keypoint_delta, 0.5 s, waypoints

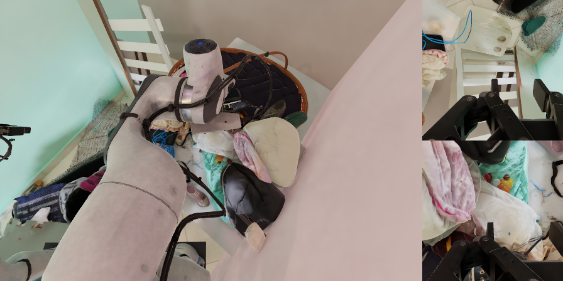R 10 615 347, 10 99 -3, -99 10 -11, 66. L -642 569 323, 7 88 47, -99 0 15, 45. Camera 975, 0 90 44, 100 0 0

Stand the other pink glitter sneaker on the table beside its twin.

R659470581476506461514495577 L500500500505500499496500501
